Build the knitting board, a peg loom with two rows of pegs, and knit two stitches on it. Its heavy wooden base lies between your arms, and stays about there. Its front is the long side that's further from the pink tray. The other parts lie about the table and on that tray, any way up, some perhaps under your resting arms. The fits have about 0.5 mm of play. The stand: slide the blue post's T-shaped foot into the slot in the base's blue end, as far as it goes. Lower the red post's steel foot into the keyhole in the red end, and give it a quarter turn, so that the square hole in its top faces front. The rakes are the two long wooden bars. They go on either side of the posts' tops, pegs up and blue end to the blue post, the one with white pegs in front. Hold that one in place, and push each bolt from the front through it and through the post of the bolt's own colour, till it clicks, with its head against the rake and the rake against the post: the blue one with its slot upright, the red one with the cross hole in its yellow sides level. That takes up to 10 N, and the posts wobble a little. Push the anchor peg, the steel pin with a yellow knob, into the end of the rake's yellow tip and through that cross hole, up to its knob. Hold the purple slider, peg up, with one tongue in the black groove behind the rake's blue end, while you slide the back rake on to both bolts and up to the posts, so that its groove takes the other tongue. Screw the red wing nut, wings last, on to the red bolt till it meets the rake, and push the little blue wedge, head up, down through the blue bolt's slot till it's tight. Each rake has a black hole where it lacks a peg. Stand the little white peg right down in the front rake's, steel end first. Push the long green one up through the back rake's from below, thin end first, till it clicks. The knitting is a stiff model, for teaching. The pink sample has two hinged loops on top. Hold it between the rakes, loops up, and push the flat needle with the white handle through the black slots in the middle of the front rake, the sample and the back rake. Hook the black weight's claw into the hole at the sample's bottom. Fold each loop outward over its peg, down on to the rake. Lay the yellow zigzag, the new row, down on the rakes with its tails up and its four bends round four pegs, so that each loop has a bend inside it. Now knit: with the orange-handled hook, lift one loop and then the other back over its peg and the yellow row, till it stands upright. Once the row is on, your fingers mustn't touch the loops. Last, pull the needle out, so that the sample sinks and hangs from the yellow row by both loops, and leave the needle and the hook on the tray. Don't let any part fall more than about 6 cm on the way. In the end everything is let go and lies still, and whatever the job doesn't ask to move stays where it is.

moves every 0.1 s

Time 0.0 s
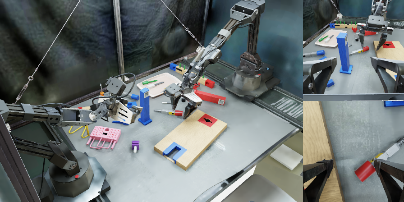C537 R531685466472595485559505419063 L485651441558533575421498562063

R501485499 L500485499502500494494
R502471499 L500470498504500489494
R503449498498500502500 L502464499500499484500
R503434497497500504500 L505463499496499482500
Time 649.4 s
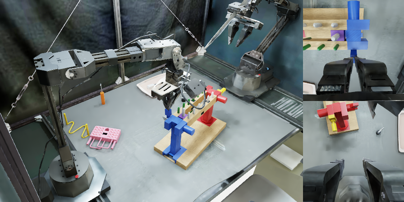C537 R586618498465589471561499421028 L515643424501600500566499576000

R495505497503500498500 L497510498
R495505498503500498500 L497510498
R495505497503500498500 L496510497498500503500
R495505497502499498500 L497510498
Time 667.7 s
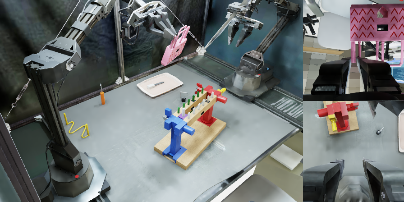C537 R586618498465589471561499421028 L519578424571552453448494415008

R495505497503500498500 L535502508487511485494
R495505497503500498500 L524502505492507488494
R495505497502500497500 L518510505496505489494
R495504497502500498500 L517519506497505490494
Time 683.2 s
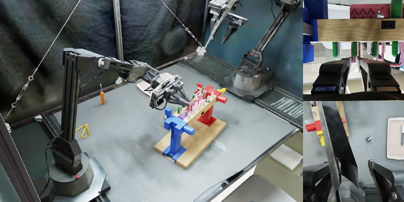C537 R566613495470593481561504421044 L534641428573527437435502424008

R453511498505501496500
R453513500504501496500
R454516502504501496500
R456518504504501496500
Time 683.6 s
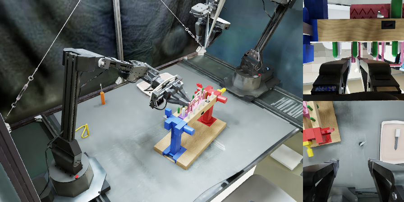C537 R552617495473595486560506421044 L534641428573527437435502424008

R457519506504500496500
R457521507503500496500
R458522509503501497500
R460524511503501497500
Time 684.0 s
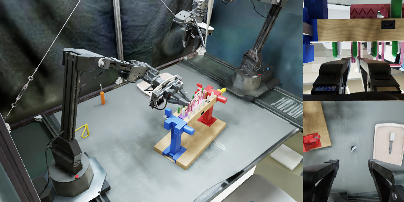C537 R539623498477597490561506421044 L534641428573527437435502424008

R461524512502501497500
R462526514502501497500
R464527515502501496500
R465527516502500496500
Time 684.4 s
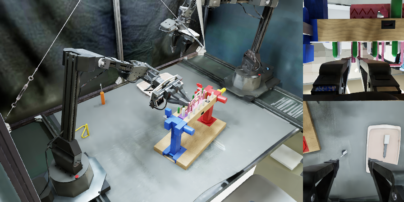C537 R528632503481598493560506421044 L534641428573527437435502424008

R467528518502500497500
R469529519501501497500
R470529519501501497500
R472531520501500497500
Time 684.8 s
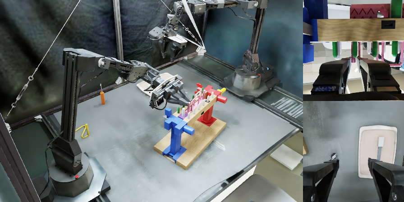C537 R518641509485599495560505420044 L534641428573527437435502424008

R473531520501500497500
R474531521
R476533522500501497500
R477533522
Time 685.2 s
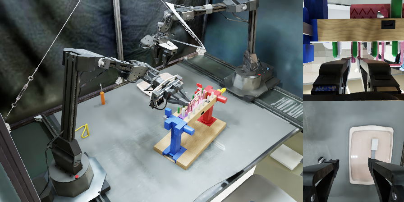C537 R511652515488599495560503420044 L534641428573527437435502424008

R478534523501501497500
R481534523
R482535523501500498500
R484534523500500498500
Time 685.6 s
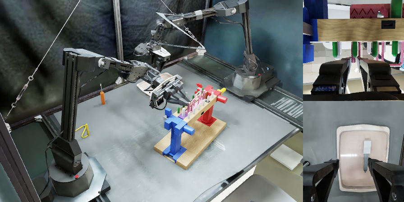C537 R505664522491600496560502420044 L534641428573527437435502424008

R486533521
R489530519500501498500
R491525515
R492520512
